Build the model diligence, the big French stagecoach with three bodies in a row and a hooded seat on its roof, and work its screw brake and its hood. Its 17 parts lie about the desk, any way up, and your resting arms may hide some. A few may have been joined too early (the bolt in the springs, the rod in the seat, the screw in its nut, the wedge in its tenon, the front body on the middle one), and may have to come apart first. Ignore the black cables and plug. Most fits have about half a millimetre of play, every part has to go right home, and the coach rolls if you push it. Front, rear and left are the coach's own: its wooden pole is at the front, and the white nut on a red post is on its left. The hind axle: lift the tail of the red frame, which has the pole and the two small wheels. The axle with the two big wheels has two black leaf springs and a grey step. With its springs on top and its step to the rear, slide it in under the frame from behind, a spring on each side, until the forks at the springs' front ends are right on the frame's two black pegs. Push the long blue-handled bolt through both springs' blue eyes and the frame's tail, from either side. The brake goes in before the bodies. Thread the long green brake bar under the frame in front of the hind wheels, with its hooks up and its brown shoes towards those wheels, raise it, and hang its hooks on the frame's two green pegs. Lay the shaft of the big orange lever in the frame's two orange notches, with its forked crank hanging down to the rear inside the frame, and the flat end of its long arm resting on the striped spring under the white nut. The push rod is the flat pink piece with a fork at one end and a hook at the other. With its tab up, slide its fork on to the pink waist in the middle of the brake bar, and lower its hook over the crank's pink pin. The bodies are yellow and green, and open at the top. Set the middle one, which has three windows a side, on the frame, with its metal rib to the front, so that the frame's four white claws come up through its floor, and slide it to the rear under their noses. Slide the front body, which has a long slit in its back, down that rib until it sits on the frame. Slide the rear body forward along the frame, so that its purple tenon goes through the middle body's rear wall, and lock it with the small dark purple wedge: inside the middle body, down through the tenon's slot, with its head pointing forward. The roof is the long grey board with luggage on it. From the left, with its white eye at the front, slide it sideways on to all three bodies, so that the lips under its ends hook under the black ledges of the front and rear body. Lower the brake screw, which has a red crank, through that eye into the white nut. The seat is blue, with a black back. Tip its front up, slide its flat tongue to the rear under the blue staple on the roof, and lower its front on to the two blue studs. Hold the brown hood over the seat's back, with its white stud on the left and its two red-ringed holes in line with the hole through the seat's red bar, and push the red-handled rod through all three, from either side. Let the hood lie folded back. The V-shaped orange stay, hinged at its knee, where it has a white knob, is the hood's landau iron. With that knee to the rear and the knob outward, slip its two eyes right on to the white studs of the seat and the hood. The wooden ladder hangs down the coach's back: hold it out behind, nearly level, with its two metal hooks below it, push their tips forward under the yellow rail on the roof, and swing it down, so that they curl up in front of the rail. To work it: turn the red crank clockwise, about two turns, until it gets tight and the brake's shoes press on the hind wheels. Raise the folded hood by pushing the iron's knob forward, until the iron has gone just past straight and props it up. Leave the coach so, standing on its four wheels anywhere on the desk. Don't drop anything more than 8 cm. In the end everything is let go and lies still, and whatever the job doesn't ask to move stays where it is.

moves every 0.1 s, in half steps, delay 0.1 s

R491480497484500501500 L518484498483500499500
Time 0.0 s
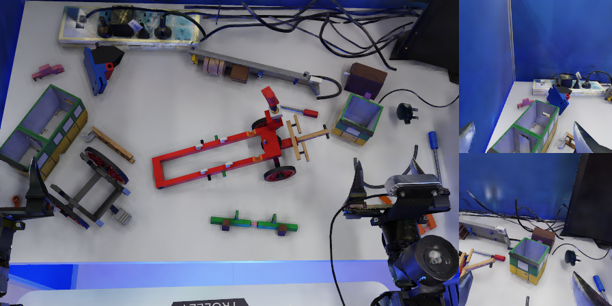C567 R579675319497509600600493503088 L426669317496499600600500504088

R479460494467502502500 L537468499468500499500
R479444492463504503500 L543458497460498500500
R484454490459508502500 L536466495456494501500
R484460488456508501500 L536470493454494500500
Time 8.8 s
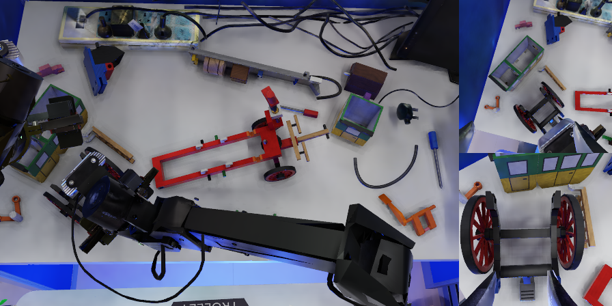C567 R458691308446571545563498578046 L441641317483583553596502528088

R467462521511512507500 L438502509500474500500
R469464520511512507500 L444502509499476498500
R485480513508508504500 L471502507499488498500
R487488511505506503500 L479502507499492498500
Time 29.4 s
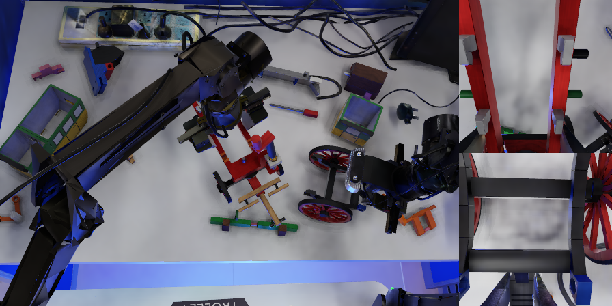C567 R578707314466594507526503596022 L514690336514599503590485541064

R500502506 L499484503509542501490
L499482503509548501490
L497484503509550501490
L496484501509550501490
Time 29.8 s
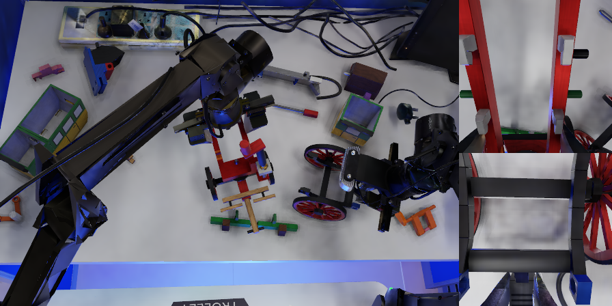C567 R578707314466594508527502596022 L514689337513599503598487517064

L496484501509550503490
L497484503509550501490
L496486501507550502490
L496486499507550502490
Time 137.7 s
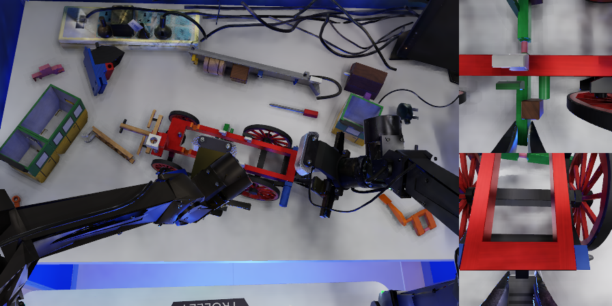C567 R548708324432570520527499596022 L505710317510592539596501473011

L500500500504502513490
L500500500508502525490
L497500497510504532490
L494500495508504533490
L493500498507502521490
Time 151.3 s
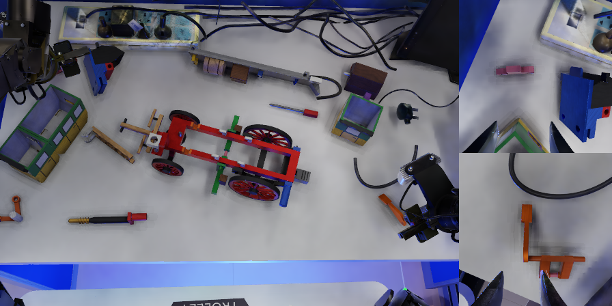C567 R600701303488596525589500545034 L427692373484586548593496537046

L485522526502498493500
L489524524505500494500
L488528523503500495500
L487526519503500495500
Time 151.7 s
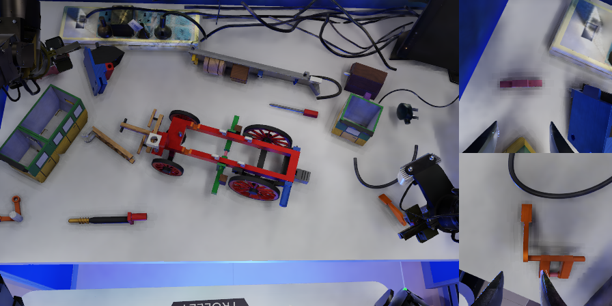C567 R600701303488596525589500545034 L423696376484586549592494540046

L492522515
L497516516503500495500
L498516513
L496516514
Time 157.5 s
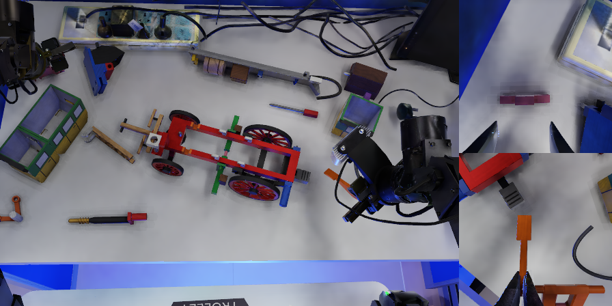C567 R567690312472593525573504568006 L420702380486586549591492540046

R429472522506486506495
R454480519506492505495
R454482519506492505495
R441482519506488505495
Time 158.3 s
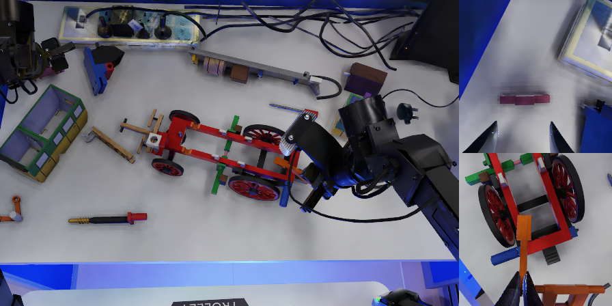C567 R545684317462590523559504580006 L420702380486586549591492540046

R424482526509484508495
R448486521506490506495
R447488519506490506495
R435488520506486506495
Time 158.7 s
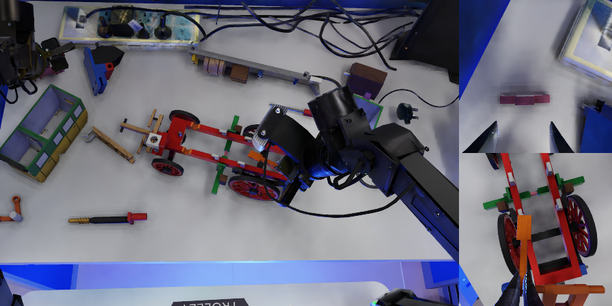C567 R533683319458588521551504586006 L420702380486586549591492540046

R420486525509484508495
R445488519507490508495
R445488517507490508495
R433490519507486508495
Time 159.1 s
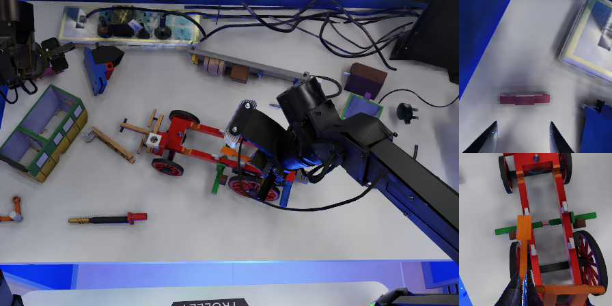C567 R522683322453586520543503590006 L420702380486586549591492540046

R419488523509482510495
R445490517506488506495
R450490516506488506495
R452494515506488506495
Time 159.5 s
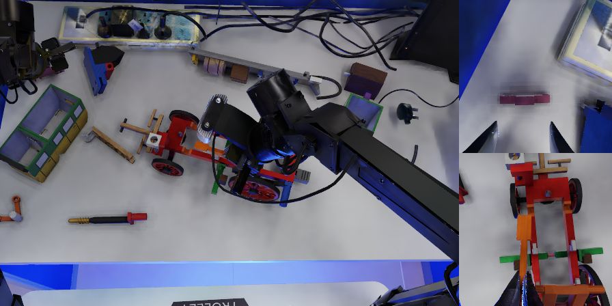C567 R511682325449584518535502594006 L420702380486586549591492540046

R452494513507486508495
R457492511506488506495
R466490511506492506495
R475498508504494505495
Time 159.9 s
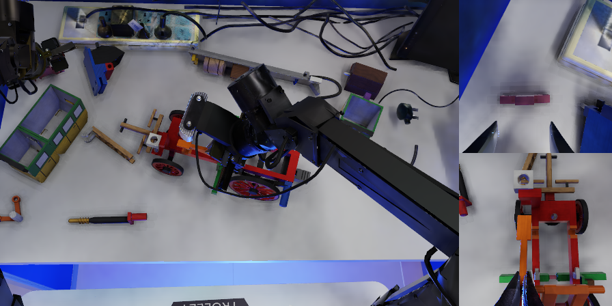C567 R504683326446583516529501596006 L420702380486586549591492540046

R483502507504498505495
R485504507
R485506507
R487510506
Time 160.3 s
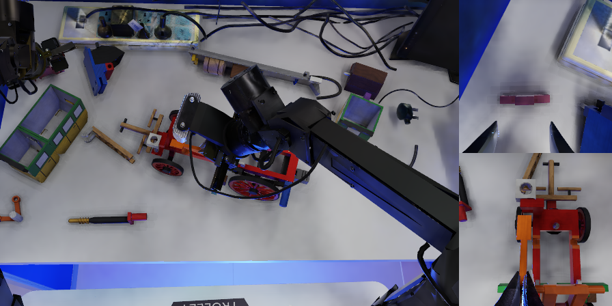C567 R502685327445582516528500596006 L420702380486586549591492540046

R489510506
R491504505
R494498506
R495494506
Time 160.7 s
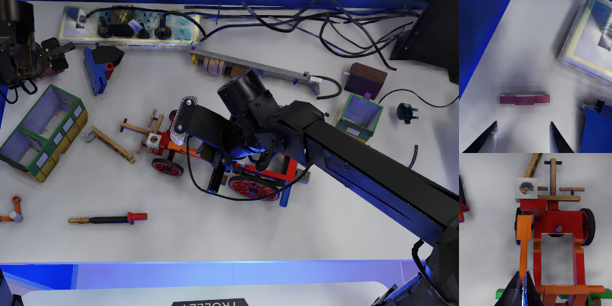C567 R501687327445582516527500596006 L420702380486586549591492540046

R495494506
R495496506
R495496506
R497494503
R499496503
R499496503
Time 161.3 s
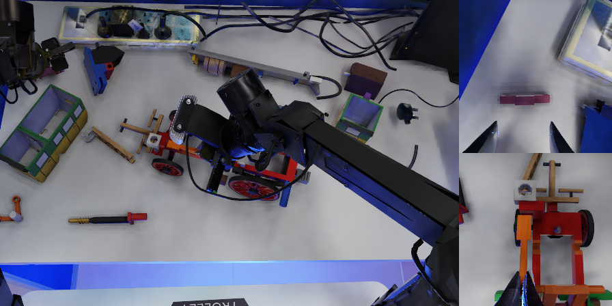C567 R501687327445582516528500596006 L420702380486586549591492540046

R499496503
hold
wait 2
R500502500499498498495
R499502498500498494495
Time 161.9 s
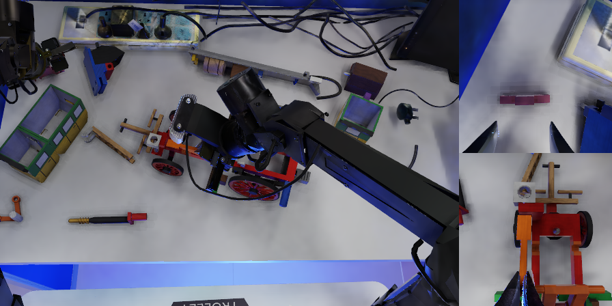C567 R500686328444581516528500596006 L420702380486586549591492540046

R501510497498498492495
R501518496498498492495
R501522497498498494495
R499520498
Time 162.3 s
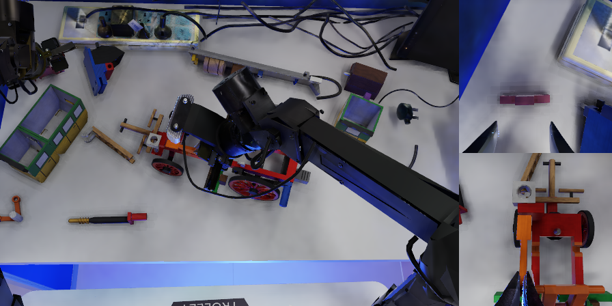C567 R500688328447583515527500596006 L420702380486586549591492540046

R500522500501498496495
R500522500500500494495
R502518499
R502510499
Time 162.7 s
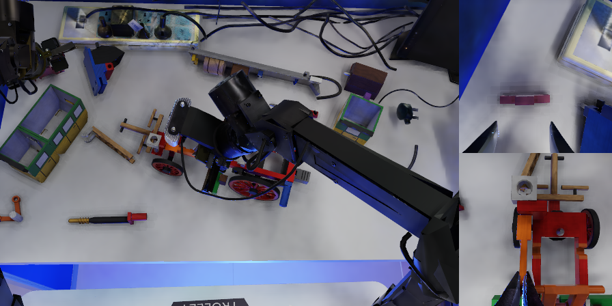C567 R500690328448584515527499596006 L420702380486586549591492540046

R494508502
R489508504
R483506505500500500495
R481504506
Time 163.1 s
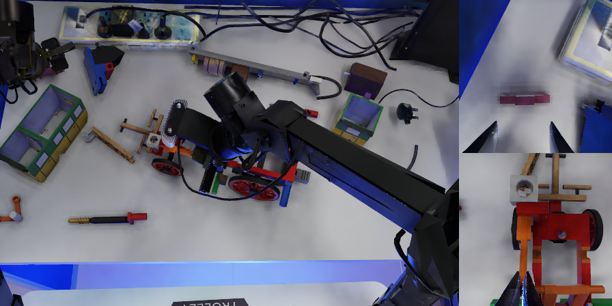C567 R498691328449585515527499596006 L420702380486586549591492540046

R479504507
R478504505501500502495
R479504507
R481504506
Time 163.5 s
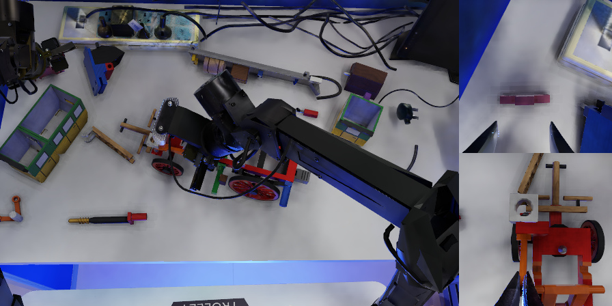C567 R494692329448584515527500596006 L420702380486586549591492540046

R489502504
R496502501
hold
R496506501502500508495
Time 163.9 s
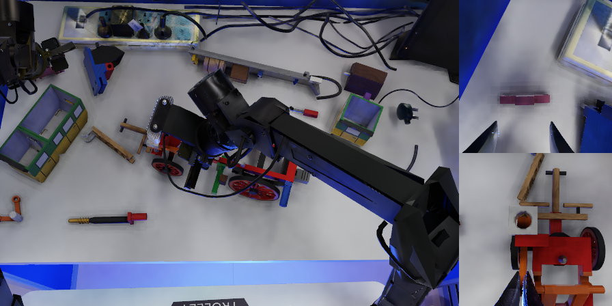C567 R492692330447584515527500596006 L420702380486586549591492540046

R494510502505500515495
R496510501505500517495
R494502502505498517495
R496506501504498513495
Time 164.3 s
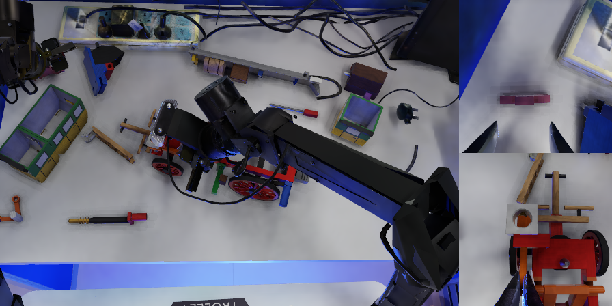C567 R492695330441579517527499596006 L420702380486586549591492540046

R498506501504500511495
R500504500502500508495
hold
hold
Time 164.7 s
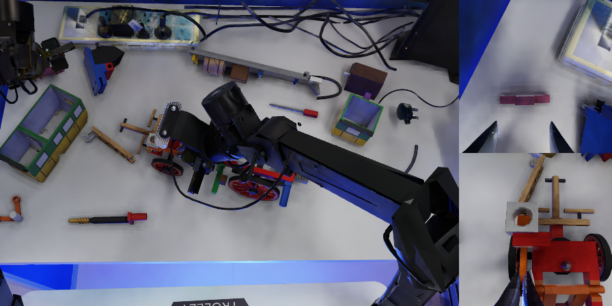C567 R491696330437575518527499596006 L420702380486586549591492540046

hold
hold
R502500499500500500517
R502500499500500500517
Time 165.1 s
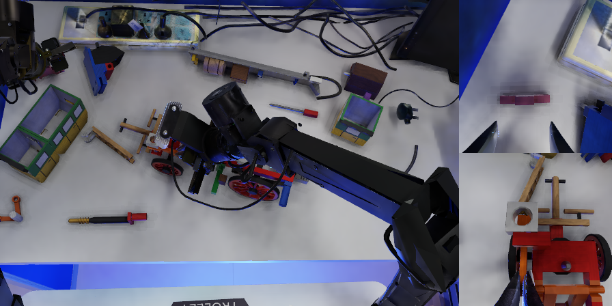C567 R491696330436575518527499596009 L420702380486586549591492540046

R502500499500500500512
hold
hold
hold
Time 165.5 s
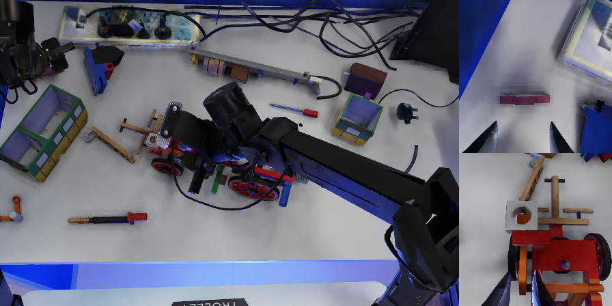C567 R492696330436575518527499596021 L420702380486586549591492540046

hold
R513484496
R527468492
R536458487
R539460484
R526482488
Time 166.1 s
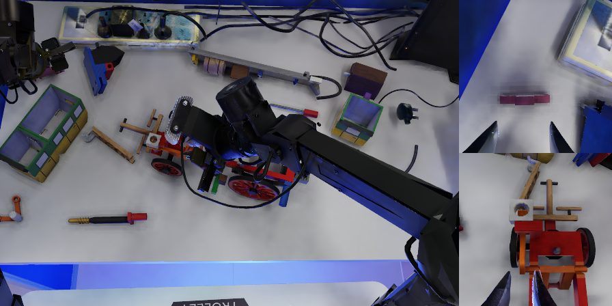C567 R497687329436574520528498596021 L420702380486586549591492540046

R510498491
R502508493
R501506496
R501506496
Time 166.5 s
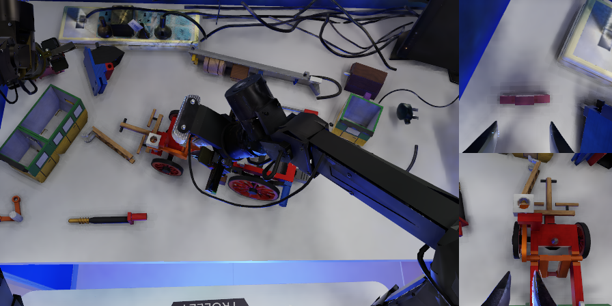C567 R499687328436574519528499596021 L420702380486586549591492540046

R501504496
R499504498
R499504498
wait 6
L497512505497498499500
L493524513
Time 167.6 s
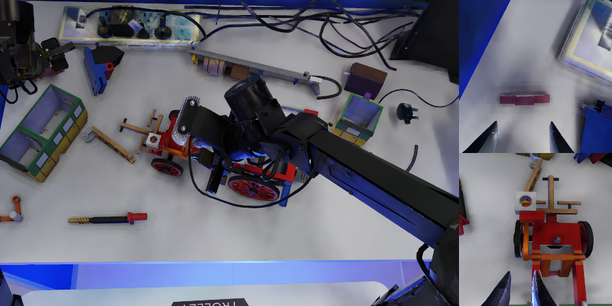C567 R499687328436575518527499596021 L420702380486586549591492540046

L492532513496496499500
L493526513
L495518512
L497510509
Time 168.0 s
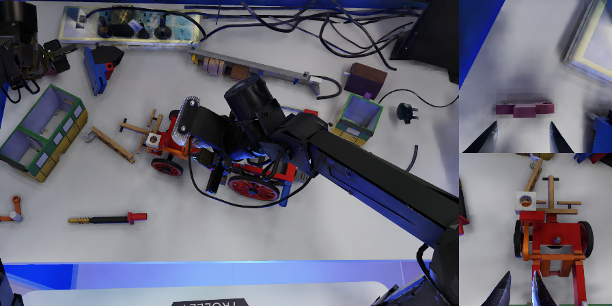C567 R499687328436575518527499596021 L419707382486587547591493541046

L496508508
L496508508
L497512509
L497514509
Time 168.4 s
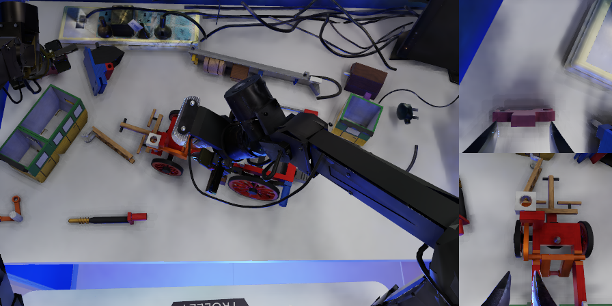C567 R499687328436575518527499596021 L419710384486587547591493541046

L496514508
L495506506
L497500503
hold
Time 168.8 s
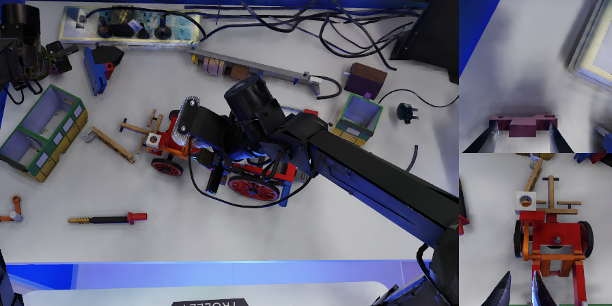C567 R499687328436575518527499596021 L418712384486587547591493542046

hold
hold
L499500503500500500460
L498500501500500500460
L500500500499500498469
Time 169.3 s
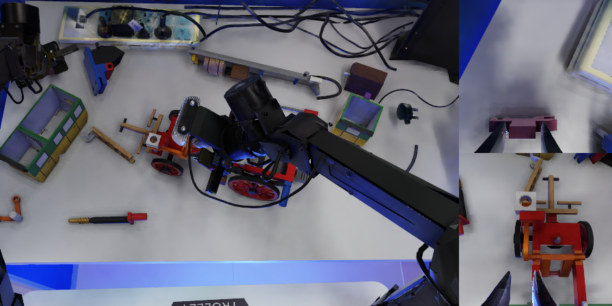C567 R499687328436575518527499596021 L418711385486587547591492542021

L499502498499500498480
L501502497499500498480
L501502497500500500480
hold
hold
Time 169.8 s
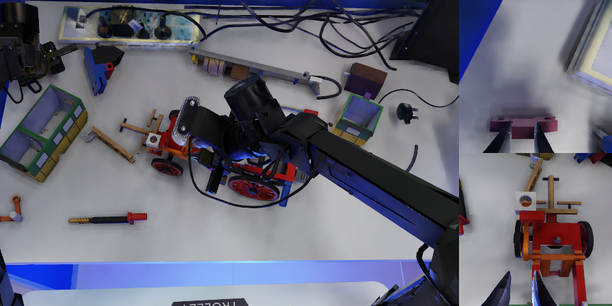C567 R499687328436575518527499596021 L418711385486587548591492542021

hold
hold
R521500521500508500500 L501480497
R545500543500516500500 L501458497
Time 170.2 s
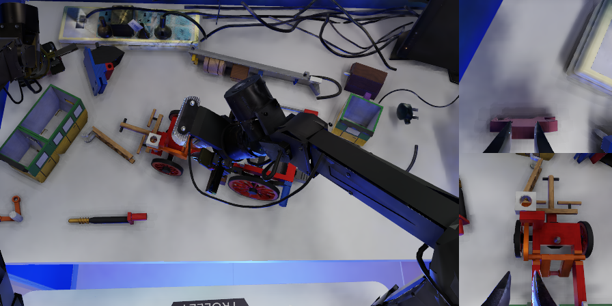C567 R499687328436575519528500596021 L418711385486587547591492542021

R550500547500518500500 L499448498
R550500545500518500500 L508432491
R550498545500518500500 L514428477502502499490
R547498542500516500500 L515436474
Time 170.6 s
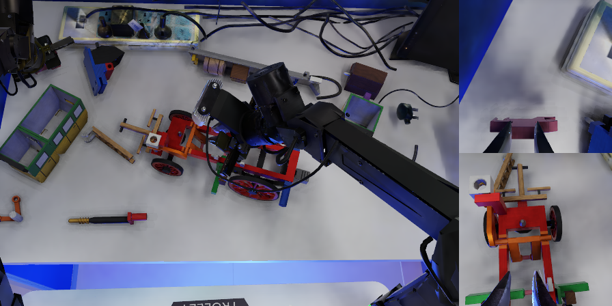C567 R509688338439575526540500592021 L419701382486587547591492542021

R526498523500508500500 L525446465500506500490
R506496506 L532452454500510500490
L537450451501512502490
L539452452503512501490
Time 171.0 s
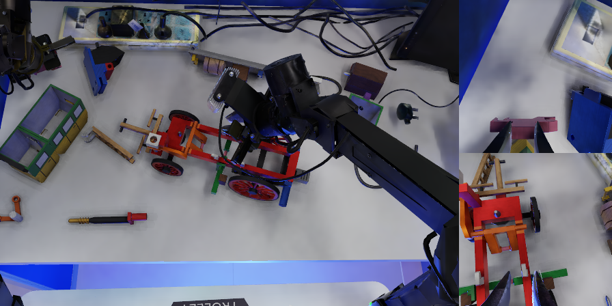C567 R513687341440575529543500590021 L424691374489587547592492538021

L542460447501512502490
L541464445501512502490
L544466446503512501490
L544470446503512501490
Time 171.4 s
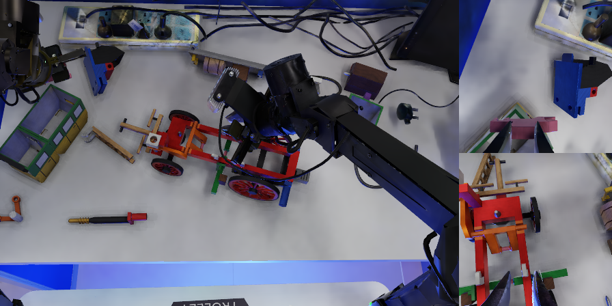C567 R513687341440575529543500590021 L433685364493587548595491530021

L546472446501512502490
L546476446501512502490
L545480444501512502490
L545482444503510501490
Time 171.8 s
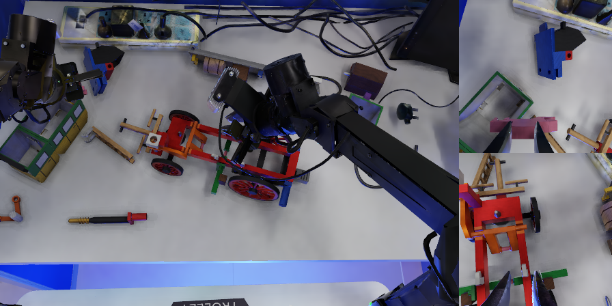C567 R513687341440575529543500590021 L443681353497587549597491521021

L525488467
L526490469503506501490
L535492459501508504490
L550488446503512501490
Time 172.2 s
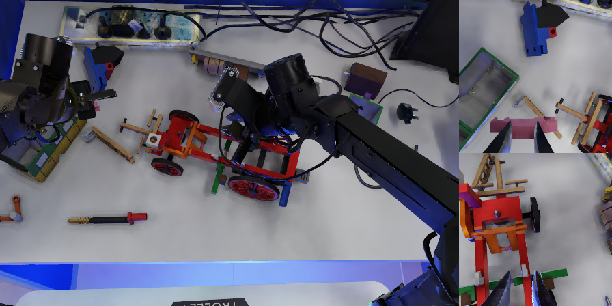C567 R513687341440575529543500590021 L450679344500587549599492514021

L528492468503506501490
L526496469501504502490
L537498459503508503490
L550498446503512501490
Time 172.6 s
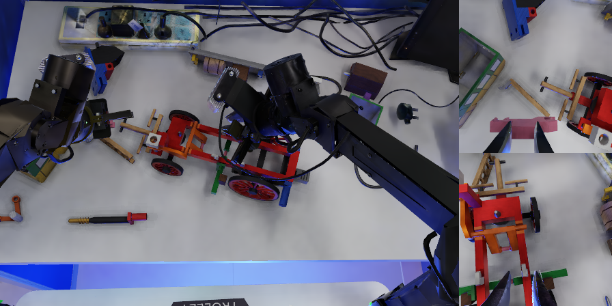C567 R513687341440575529543500590021 L458679336503587549599492508021

L528496470
L526500471503504501490
L535504459503508501490
L551506450503512501490
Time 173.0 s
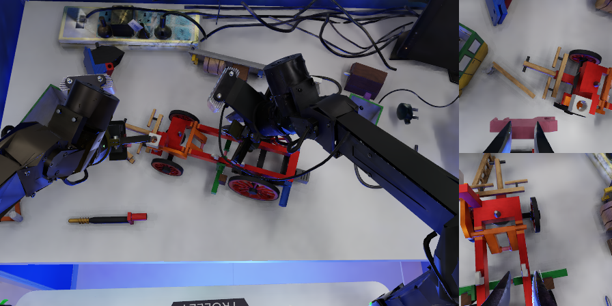C567 R513687341440575529543500590021 L466680328507587549600492501021

L529500472
L527506473503504501490
L537510463503506501490
L553514454503510501490
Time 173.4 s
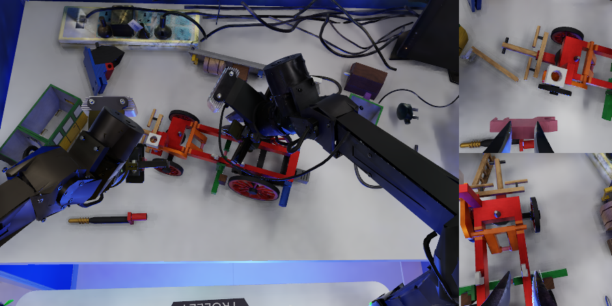C567 R513687341440575529543500590021 L473682319510587548600492494021

L530506476504504501490
L529510478504504499490
L539518471506508500490
L553524460504512499490
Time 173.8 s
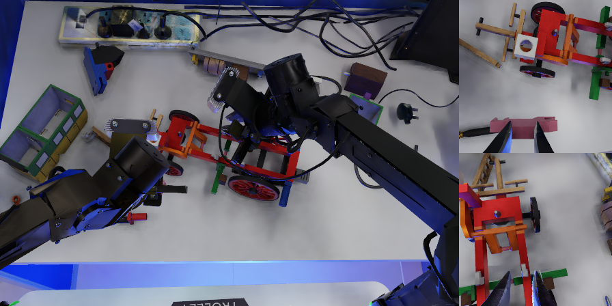C567 R513687341440575529543500590021 L481685312513587548599492487021

L533512479504504499490
L531520484504504499490
L540532479506506500490
L545538471504508501490
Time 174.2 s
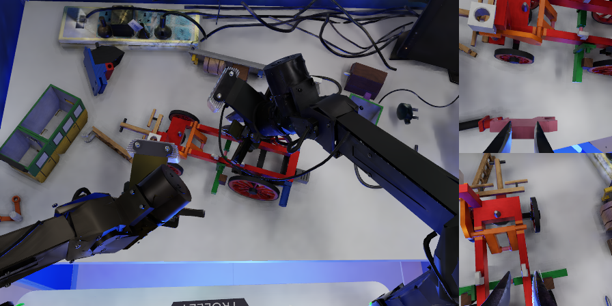C567 R513687341440575529543500590021 L488691306516587547598493481021

L531520486504504499490
L522520497506502498490
L517526501
L516528499
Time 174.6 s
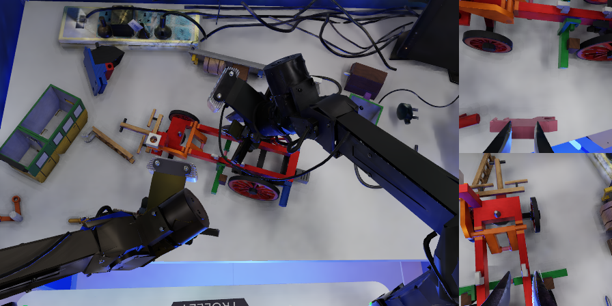C567 R513687341440575529543500590021 L493697302517587547597493477021

L515520502504500499490
L513514502
L511512503504502499490
L509510503
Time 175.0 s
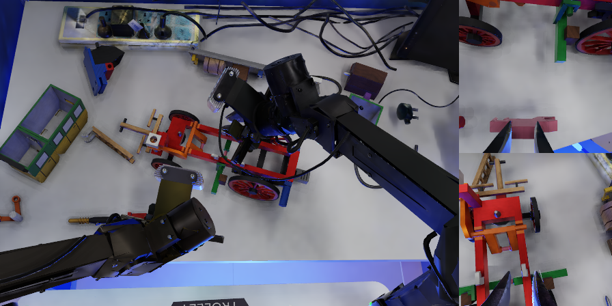C567 R513687341440575529543500590021 L495701302518587547597492477021

L509510503
L509510503
L509510501
L505504503
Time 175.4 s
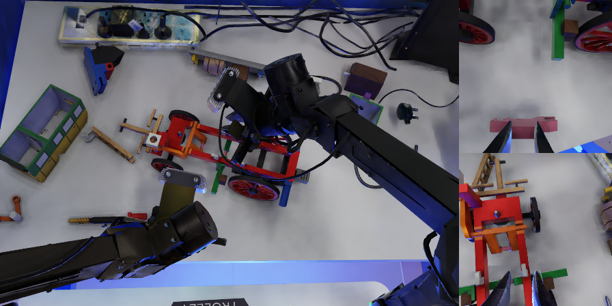C567 R513687341440575529543500590021 L496704301519587546597492476021

L504500505
L502498506
L502498506
L502498506
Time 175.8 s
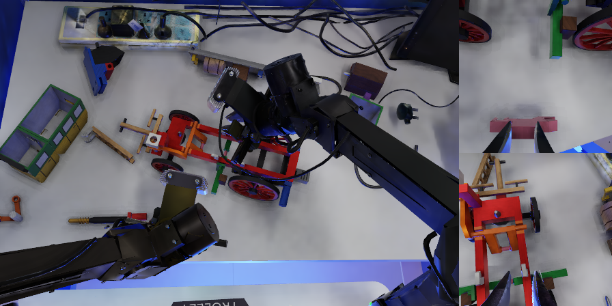C567 R513687341440575529543500590021 L496704301519587546597492476021

L502498506
L501496504
L501496504
hold
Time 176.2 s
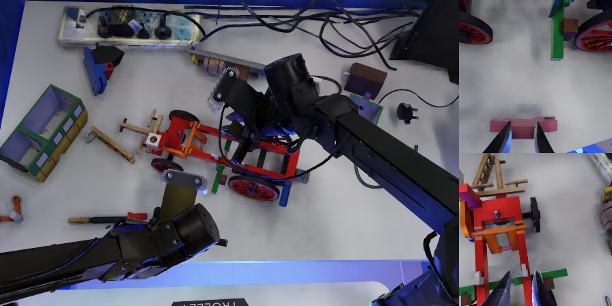C567 R513687341440575529543500590021 L496704302518586547597493476021

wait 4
L500512500499502503490
L500522500
L499526498
L499516498
